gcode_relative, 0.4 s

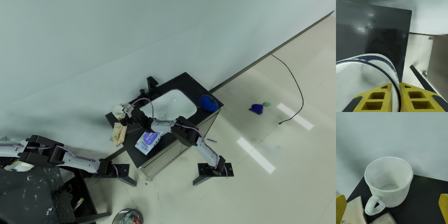R 349 257 114, 57 76 -29, 80 -60 0, 94. L 39 718 205, 21 14 -97, 69 -72 5, 7. Camera -166 -16 943, 53 -1 -85, -1 -100 1

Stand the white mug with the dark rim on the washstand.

T1 G91 G1 X-0.1 Y-0.6 Z0.0
T2 G91 G1 X-0.2 Y-0.2 Z-13.4 A0.0 B0.1 C0.2 S0.0
